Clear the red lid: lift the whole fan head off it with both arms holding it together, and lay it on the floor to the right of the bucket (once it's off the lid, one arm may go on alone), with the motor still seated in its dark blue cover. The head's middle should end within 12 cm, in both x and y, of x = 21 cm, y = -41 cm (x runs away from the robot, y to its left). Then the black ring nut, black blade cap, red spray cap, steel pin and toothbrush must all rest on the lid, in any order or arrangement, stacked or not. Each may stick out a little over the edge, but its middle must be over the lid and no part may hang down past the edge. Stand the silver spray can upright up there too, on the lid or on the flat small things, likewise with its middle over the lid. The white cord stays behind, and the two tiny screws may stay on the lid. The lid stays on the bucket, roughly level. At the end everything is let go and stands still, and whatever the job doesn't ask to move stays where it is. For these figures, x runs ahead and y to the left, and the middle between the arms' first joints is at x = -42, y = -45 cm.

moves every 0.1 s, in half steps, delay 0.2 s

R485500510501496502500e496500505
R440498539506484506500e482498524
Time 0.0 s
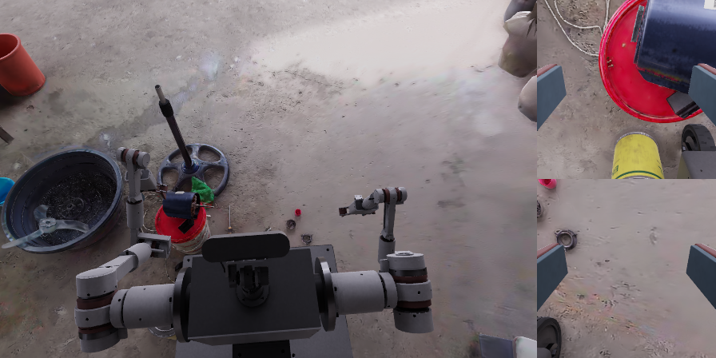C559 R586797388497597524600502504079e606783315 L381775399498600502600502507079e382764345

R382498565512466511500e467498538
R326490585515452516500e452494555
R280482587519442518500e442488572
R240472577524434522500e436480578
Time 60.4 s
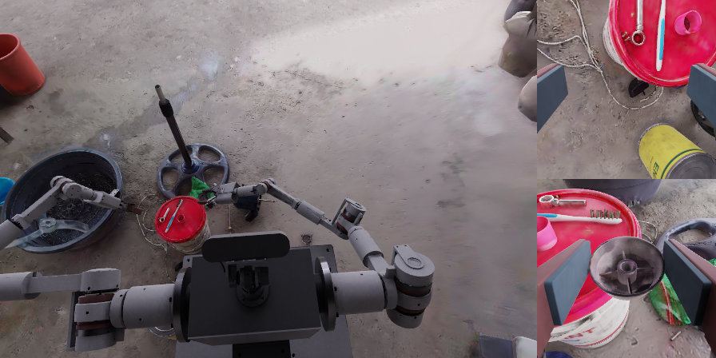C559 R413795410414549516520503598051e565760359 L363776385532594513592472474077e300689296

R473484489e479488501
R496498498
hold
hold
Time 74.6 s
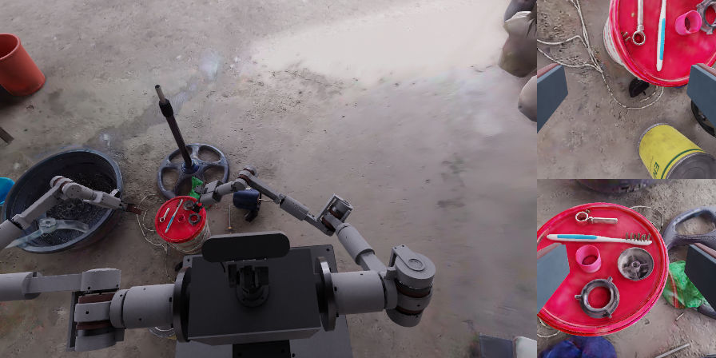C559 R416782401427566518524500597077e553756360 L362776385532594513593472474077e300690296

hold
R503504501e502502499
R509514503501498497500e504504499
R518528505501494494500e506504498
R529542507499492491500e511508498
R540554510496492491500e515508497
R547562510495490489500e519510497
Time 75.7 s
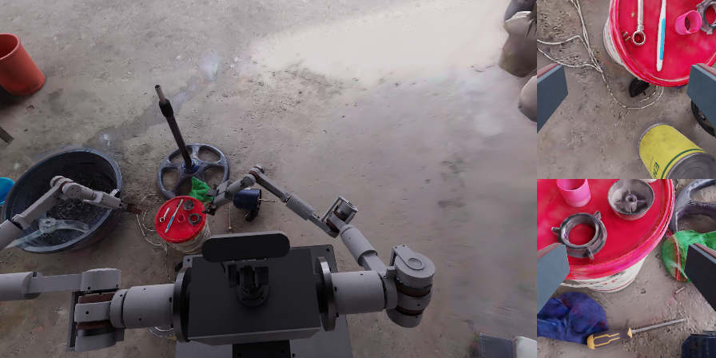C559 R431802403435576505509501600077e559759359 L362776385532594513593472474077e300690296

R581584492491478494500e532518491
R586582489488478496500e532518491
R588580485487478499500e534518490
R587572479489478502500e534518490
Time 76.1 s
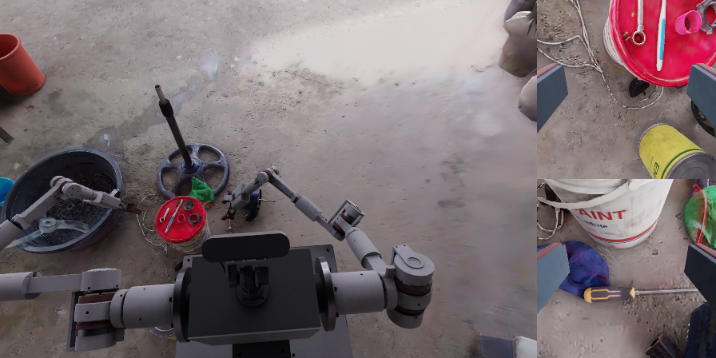C559 R448820401440579488491508599077e566763357 L362776385532594513593472474077e300690296

R587568476489478505500e535518487
R587562476489478509500e535516487
R586554475489482512500e536516486
R584548471490484514500e535516484
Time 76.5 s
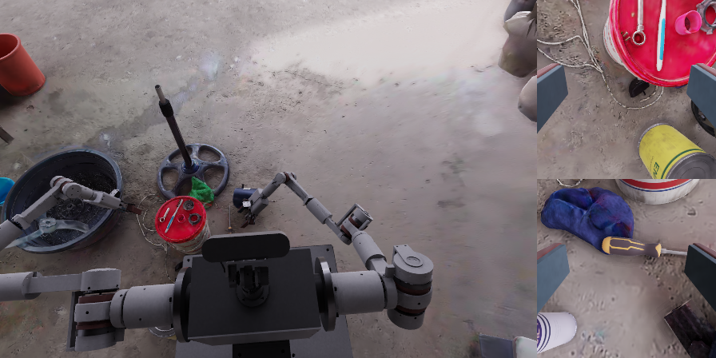C559 R467835396440574471472515595077e573766354 L362776385532594513593472474077e300690296

R580542472492484517500e535516484
R576536474494486520500e533514485
R573530476496490519500e534514483
R570526478496492519500e532512484
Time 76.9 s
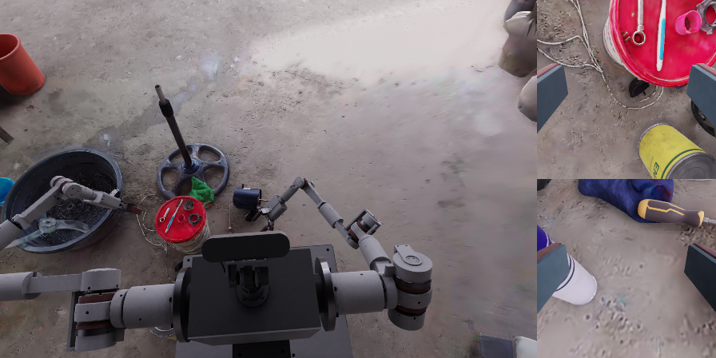C559 R484843390435564459458515589077e580770351 L362776385532594513593472474077e300690296

R563520480500494522500e529510486
R558516483500496519500e530510483
R553514487499498517500e523508487
R546510489501498516500e521506489
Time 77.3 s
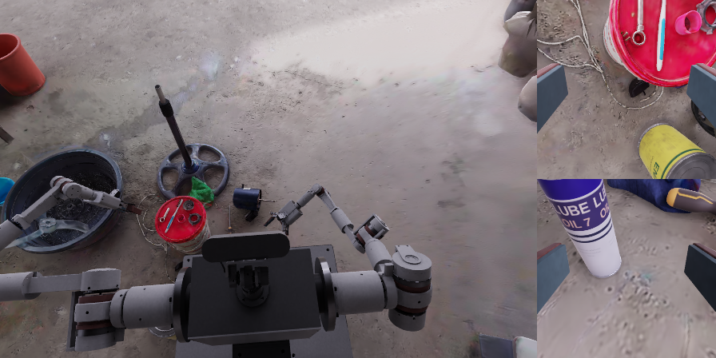C559 R498848385428552454451509587077e587772348 L362776385532594513593472474077e300690296

R538506492504500514500e520506490
R532506494502500511500e517506489
R524506494500500507500e510502493
R513504498e507502496
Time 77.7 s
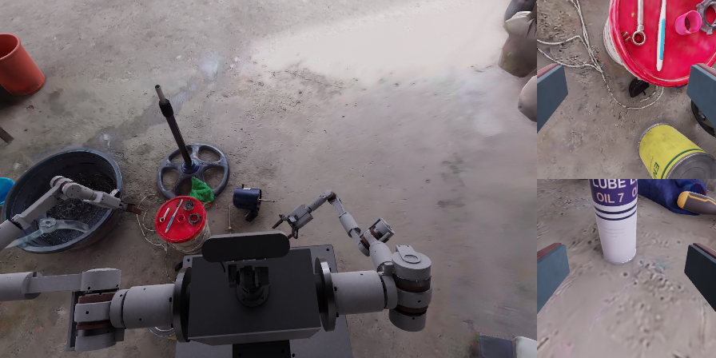C559 R507850383423544454450502587077e590773346 L362776385532594513593472474077e300690296

Re504502495
hold
hold
hold
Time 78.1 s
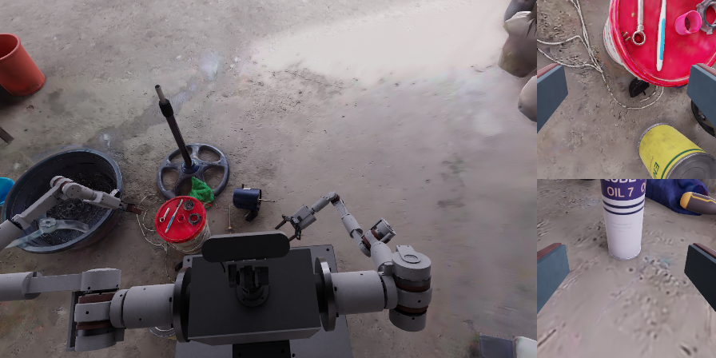C559 R508850383422544455450501586077e591773346 L362776385532594513593472474077e300690296

hold
R490504492
R480506487
R479508485
R479508485
R477510484
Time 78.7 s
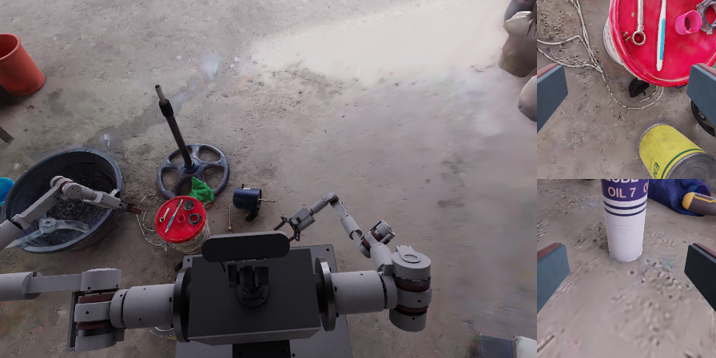C559 R506851381423544454449500586077e591774344 L362776385532594513593472474077e300690296

R486506490
R487504492
R480506487
R477508484
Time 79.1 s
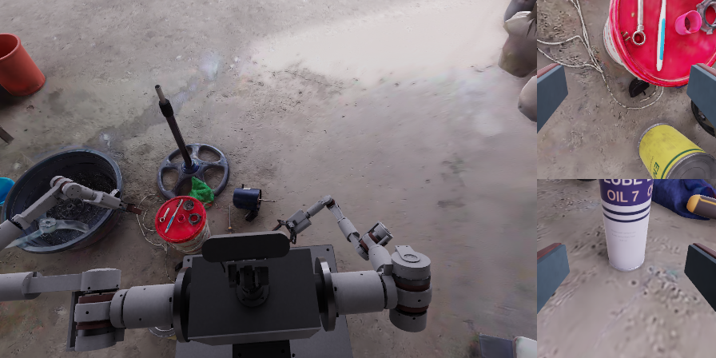C559 R502852379422544455450500586077e589775343 L362776385532594513593472474077e300690296

R479510485
R479510485
R476508485
R476508485
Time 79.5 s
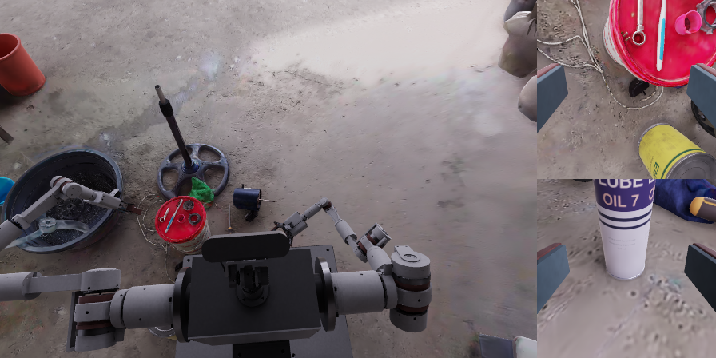C559 R497854376422544455450500586077e587776341 L362776385532594513593472474077e300690296

R477508486
R479508485
R487506492
R486506490
